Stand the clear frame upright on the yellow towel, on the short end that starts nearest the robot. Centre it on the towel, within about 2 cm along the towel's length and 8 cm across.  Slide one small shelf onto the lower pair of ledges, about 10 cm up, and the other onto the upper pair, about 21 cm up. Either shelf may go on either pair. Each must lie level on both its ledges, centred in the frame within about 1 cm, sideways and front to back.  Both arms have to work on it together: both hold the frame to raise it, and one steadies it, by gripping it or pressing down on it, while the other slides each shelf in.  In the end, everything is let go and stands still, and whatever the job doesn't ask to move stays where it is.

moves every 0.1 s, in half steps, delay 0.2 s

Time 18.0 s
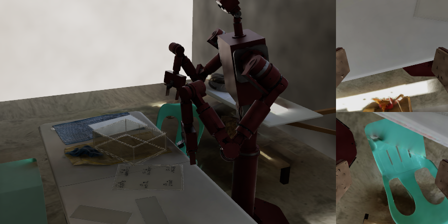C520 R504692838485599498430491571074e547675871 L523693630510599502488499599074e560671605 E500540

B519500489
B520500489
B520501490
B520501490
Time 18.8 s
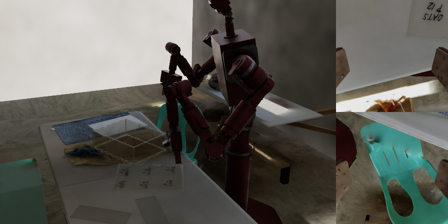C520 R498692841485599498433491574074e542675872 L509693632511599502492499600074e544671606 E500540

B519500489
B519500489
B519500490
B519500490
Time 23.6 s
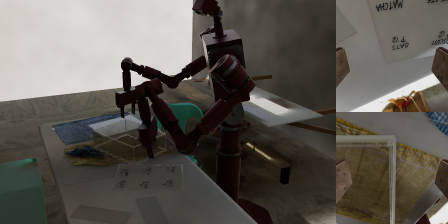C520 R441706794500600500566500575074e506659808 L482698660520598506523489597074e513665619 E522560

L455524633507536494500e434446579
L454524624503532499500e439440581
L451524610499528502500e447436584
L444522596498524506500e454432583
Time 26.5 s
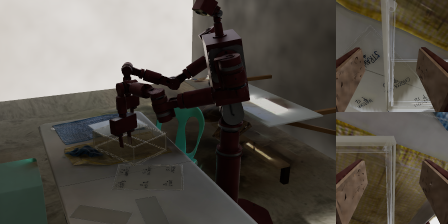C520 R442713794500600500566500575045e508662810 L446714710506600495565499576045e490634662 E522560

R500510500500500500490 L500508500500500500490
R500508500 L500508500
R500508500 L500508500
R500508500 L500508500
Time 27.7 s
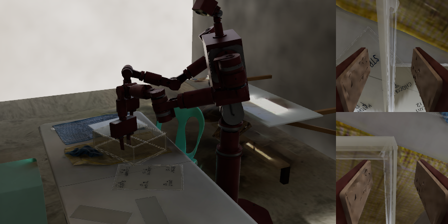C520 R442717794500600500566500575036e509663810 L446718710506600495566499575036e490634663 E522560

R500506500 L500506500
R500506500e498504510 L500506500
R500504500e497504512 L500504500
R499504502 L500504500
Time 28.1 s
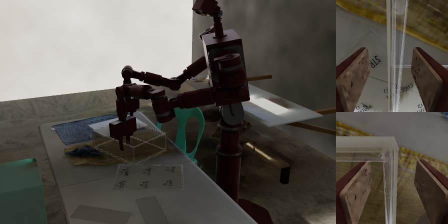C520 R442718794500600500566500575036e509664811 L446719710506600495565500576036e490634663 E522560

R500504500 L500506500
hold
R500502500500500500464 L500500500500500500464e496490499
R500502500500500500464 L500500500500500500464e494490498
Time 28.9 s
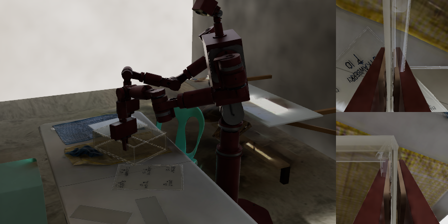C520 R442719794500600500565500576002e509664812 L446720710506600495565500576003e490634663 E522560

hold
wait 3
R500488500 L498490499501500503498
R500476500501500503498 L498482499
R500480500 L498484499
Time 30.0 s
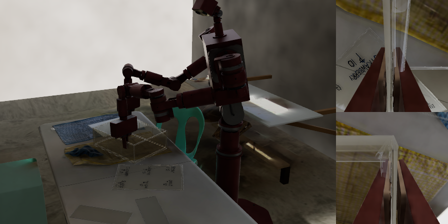C520 R442714795498600502565500576002e509664811 L447717710503600497565500576003e489632658 E522560

R498480499505498504498 L500492500505500504498
R496476499508498507498 L502492501506498507498
R496470499507498509498 L501490498505498509498
R498472499506498507498 L501492498505498509498
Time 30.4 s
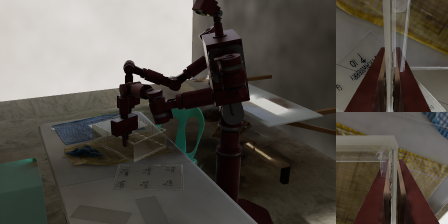C520 R442708795493600506565500576002e509664810 L446714710499600501565500576003e488632652 E522560

R498482499 L503494499505498504498
R498482499504498506498 L503496499505498504498
R496474499507496509498 L504496501505496509498
R494472498507494509498 L504496500507496509498
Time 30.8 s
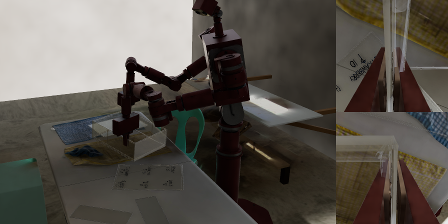C520 R441704795489599509564500577002e509664809 L447713711495600505564500577003e487633646 E522560

R494472498508494507498 L504496500507496509498
R496478499506496507498 L503496499506496507498
R494478498505496509498 L504496500506496507498
R493474497507494509498 L506496502507496509498
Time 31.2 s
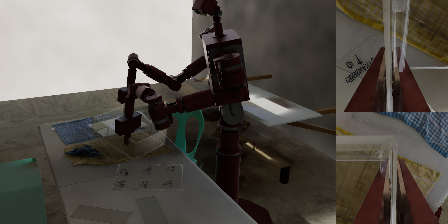C520 R440698794482597514561500579002e509664808 L448712711489599509561500579003e488635640 E522560

R495472496507494509498 L504496501507494509498
R495472496507494509498 L506496502507494509498
R494478498506494507498 L504496500505496509498
R494476498505494509498 L504498501505496509498
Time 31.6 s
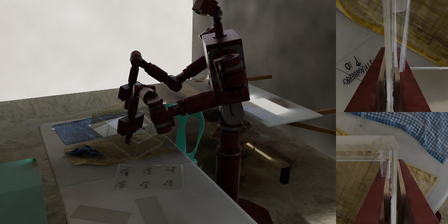C520 R439692793475595518558500582002e510664808 L450711711481597514558500582003e489637635 E522560

R493472495506494511498 L506498502506494511498
R493472495509492510498 L507496503506492511498
R493474495507492509498 L506496502507494509498e505506483
R495480496505494509498 L504498501505496509498
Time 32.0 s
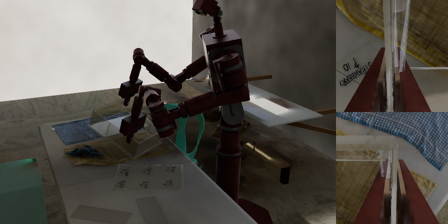C520 R438688793468592521554500584002e510663807 L451711712474595517554500584002e490639632 E522560

R495480496505494509498 L504498501505494509498
R493474495506492511498 L505498504506492511498
R491472494508490512498 L505498504506492513498
R492472493506490511498 L505498504506492513498
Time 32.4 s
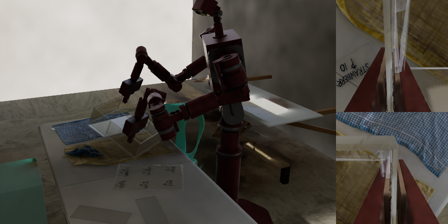C520 R437683791460589523550500587002e510664807 L452710713466592520550500587003e492641629 E522560

R497484497503494508498 L503498503503496508498
R496484494505494509498 L503498503503496508498
R494476493506492511498 L503498503506492511498
R492472493507490514498 L505498504507490514498
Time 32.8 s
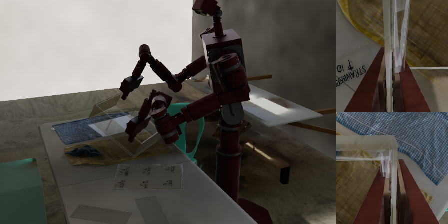C520 R436678790453585524546500589002e510664807 L452709713459589521546501589003e494645628 E522560

R494476493506490511498 L505500504506492513498
R495476491506490513498 L502500505506492513498
R493474491507490516498 L502500505505490515498
R493474491507488516498 L502500505505488515498
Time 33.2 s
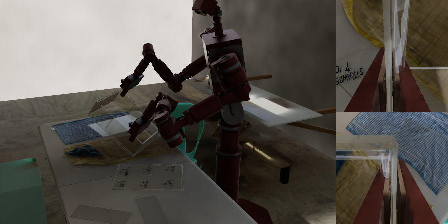C520 R434672788443579524539500592002e510665808 L453709714449583522539500592003e497650628 E522560

R496482494504492510498 L502500505504492510498
R497482492504490512498e515512495 L502502505504492512498
R494476489507486516498e520516497 L500502504506488517498
R494476489507488516498 L501502507507488516498
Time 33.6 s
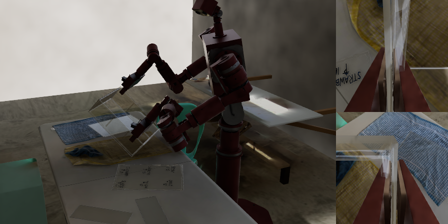C520 R433668787434572522532501595002e512667810 L453709715439577520533501595003e500655629 E522560

R494476489505486519498 L500502506506488517498
R494474487506484522498 L498504506504486521498
R497484490507488516498 L499504504504488517498
R497484490506488517498 L496504505503488519498
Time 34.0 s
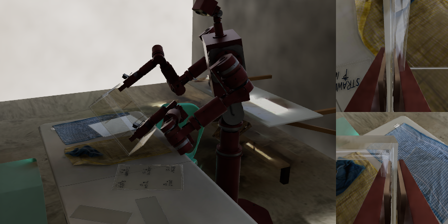C520 R432663784423561517522501597002e515671812 L453710716427567517523500597003e504660633 E522560

R497478486505484526498 L493506506505484526498
R498480484504482527498e538534528 L493508506504482527498
R497484486504482527498e541536532 L490508504502484527498
R501488487504482527498 L488510504502484527498
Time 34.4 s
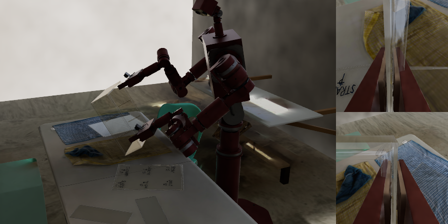C520 R431658780411544508510501600002e521677819 L451711717414551508510500600003e509667640 E522560

R503492488504482527498 L487512501501484529498
R503496488502486527498 L485512500501486529498
R504502491501488524498 L486510498501488524498
R504502495501490518498 L489506500500492517498
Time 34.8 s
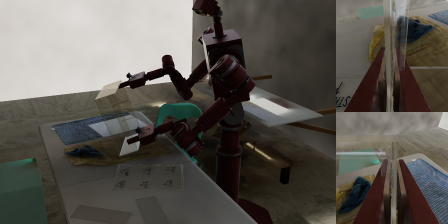C520 R431657777404527499499500600002e527682827 L448713717406534499499500600003e513670648 E522560

R505506498501494513498 L491508501499494513498
R503506497501496513498 L490510498499496513498
R503506497502496512498 L489508500499496513498
R505506498501496509498 L490508498500496511498
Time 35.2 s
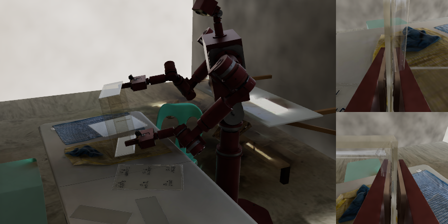C520 R432658776401515493493501600002e533685834 L445716716403522494494501600003e517672655 E522560

R504506500501496509498e526510510 L492508499500498511498
R503506499501498509498e524510505 L494506500499498508498
R503506499500498506498 L496506500500498506498
R503506499 L496506500
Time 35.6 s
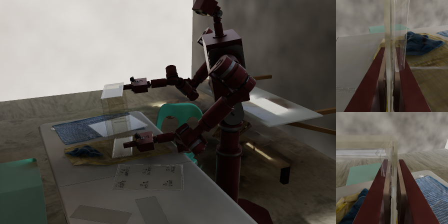C520 R433659776401509492492501600002e536687837 L443717716402516492492501600002e519673658 E522560

R502506501500500504498 L496506500500500504498
R502506501 L496506500
R503506499 L497504501499500502498
R503504499501500503498 L497504501500500504498
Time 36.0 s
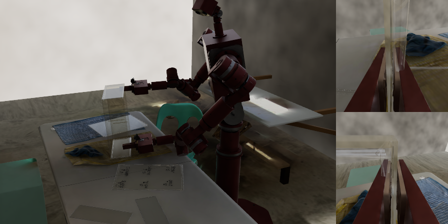C520 R433660776401506491491501600002e538688838 L442719716401514491491501600003e520673660 E522560

R502504501 L498504499
R500504500501500503498 L498502499
R500502500 L497502501
R502502501501500503498 L497504501501500503498
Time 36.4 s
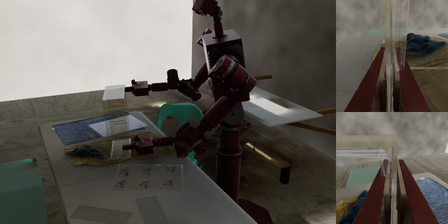C520 R434662776401505491491501600002e540688838 L442720715401512491491501600003e521674662 E522560

R502502501e514504497 L498504499
R502504501501500503498 L498502499499500504498
R501504498500500504498 L498502499
R501504498 L498502499
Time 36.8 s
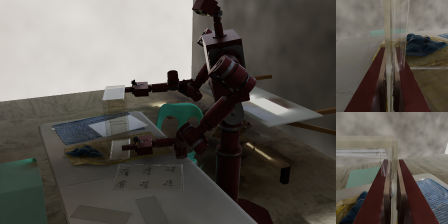C520 R434662776400503491491501600002e541689839 L441721715401510491491501600002e522674663 E522560

L497504501501500503498
R502502501501498503498 L497504501
R502504501 L497502501
hold
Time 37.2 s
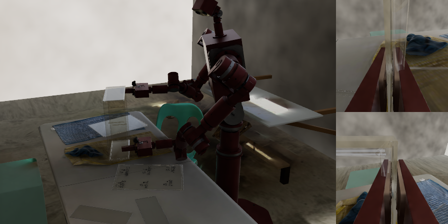C520 R434663776400501491491501600002e543689839 L441721715401509491491501600003e523674664 E522560

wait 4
R496500499 L496500499
R493500497 L491500496
R493498497 L491500496
R493498497 L495500496
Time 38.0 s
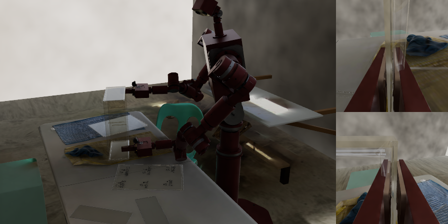C520 R434663776400501490490501600002e543689839 L440722715401509491491501600003e523674664 E522560

R496500499500500500514 L498500499499500502527
R500500500500500500507 L498500499499500502527
L498500499500500500510
hold
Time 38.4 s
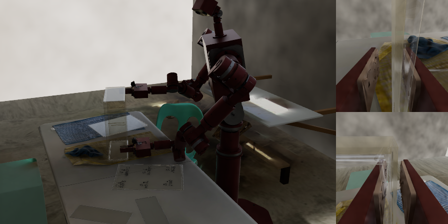C520 R433663775400501490490500600010e542689839 L439721714401508490490500600029e523674664 E522560

hold
hold
hold
L513498501
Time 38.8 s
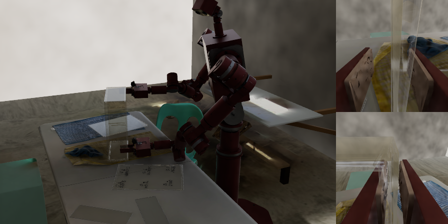C520 R433663775400501490490500600008e542689839 L439721714401508491491500600029e523674664 E522560

L523498503
R500500500500500500491 L527498502
R500500500500500500491 L528498500
L527498502
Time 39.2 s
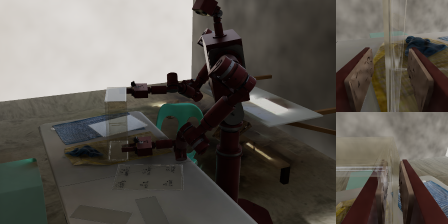C520 R433663775401501490490500599002e542689839 L442721716401508491491500600029e523674664 E522560

L527500502
L526498495500500500509
L524498488500500500509
L524498484
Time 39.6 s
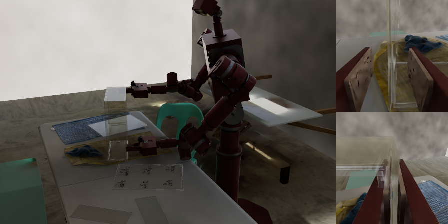C520 R433663775401501490490500599002e542689839 L448720716401508491491500600035e524676662 E522560

L520498487
L520496487500500496509
L521494485499500491509
L520494482501500492500
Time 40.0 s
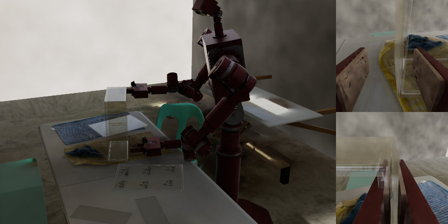C520 R433663775401501490490500599002e542689839 L453720713401509492492500600044e524677658 E522560

L519494484501498492500
L517492483501498492510
L517488483501500492510
L516486481502500490500
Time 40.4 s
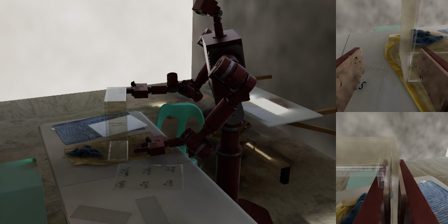C520 R433663775401501490490500599002e542689839 L458718710402516491491500600053e523677652 E522560

L515488484501500492500
L512486486501500492509
L510480487502500490509
L508478486502500490500
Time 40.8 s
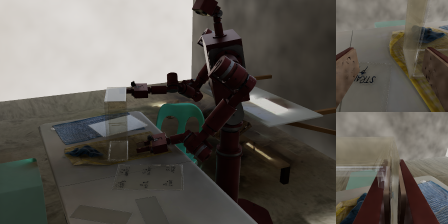C520 R433663775401501490490500599002e542689839 L462716707403523492492500600062e522677646 E522560

L508482486501500492500
L507480488501500492509
L506476491500498489509
L504474491500498489500
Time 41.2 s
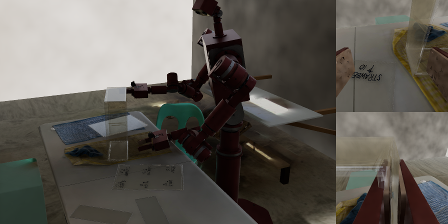C520 R433663775401501490490500599002e542689839 L463711704405529493492500600071e520675641 E522560

L503476493501500492500
L501476492501500492500
L502474494501500492500
L502474494502500490500
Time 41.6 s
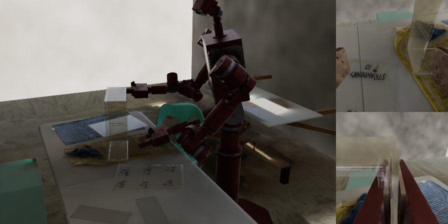C520 R433663775401501490490500599002e542689839 L464706703407536492492500600073e518674639 E522560

Re507502492 L502476494502500490500
Re507502492 L500478496501500492500
L499480497500500494500
L501482498500500494500
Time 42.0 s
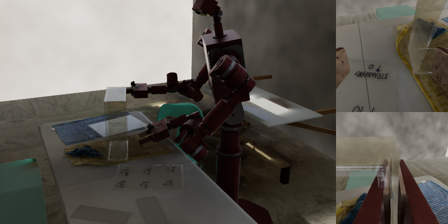C520 R433663776400501490490500600002e543689838 L465701702410542493492500600073e516673638 E522560

L500484500502498494500
L500486500501498496500
L500486500500500496500
L501490498
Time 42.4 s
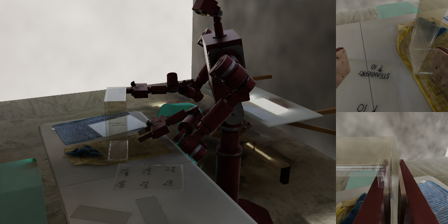C520 R433663776400501490490500600002e543689838 L464698701412546492491500600073e515672637 E522560

L499490497501500496500e507506499
L500490500e509506499
L502492501501500496500
L500492500
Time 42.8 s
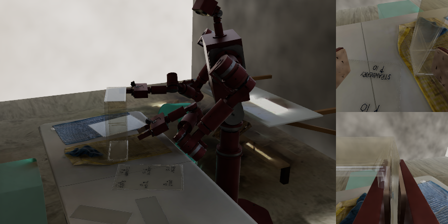C520 R433663776400501490490500600002e543689838 L464695701413548492491500600073e515671637 E522560

L498492499499500497500
L500494500
L500494500501500498500
L500494500
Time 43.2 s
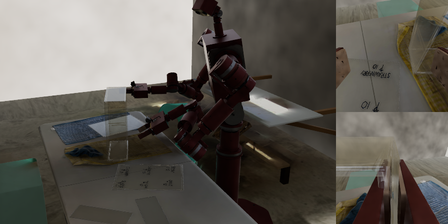C520 R433663776400501490490500600002e543689838 L464694701414550492491501600073e515672638 E522560

L500494500501500498500e510508502
L500496500e512510503
L502498501501500496500
L500496500
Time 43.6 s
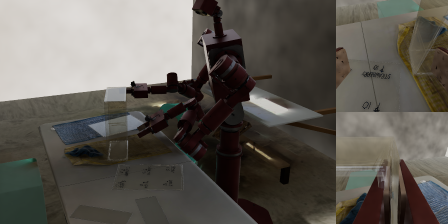C520 R433663776400501490490500600002e543689838 L464693701414551492491500600073e515672638 E522560

L500494500
L500496500
L500496500501500498500
L501496498e509508504
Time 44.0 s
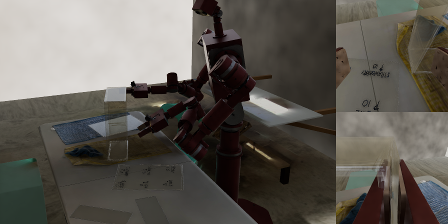C520 R433663776400501490490500600002e543689838 L464692701415552493492500600073e516672638 E522560

L500494500e512510507
L502496501501498498500
hold
hold
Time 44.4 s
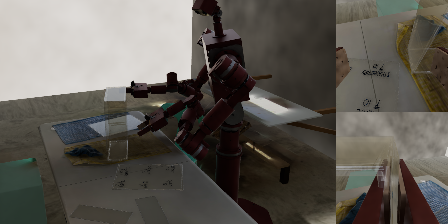C520 R433663776400501490490500600002e543689838 L464690701415553493491500600073e517673639 E522560

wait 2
L499506493e503502493
L499524471503494497500e517510473
L500546440508488497500e539520447
L505564412512484496500e558524420
